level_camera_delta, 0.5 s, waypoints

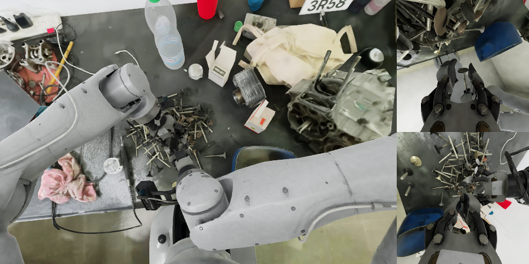R -57 566 26, -29 87 41, -32 -49 81, 5. L -57 626 66, 50 72 -49, 87 -40 30, 24. Camera 755, -1 99 17, 100 1 0

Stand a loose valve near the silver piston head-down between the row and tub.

R500500500500500500495 L500500500501500500521
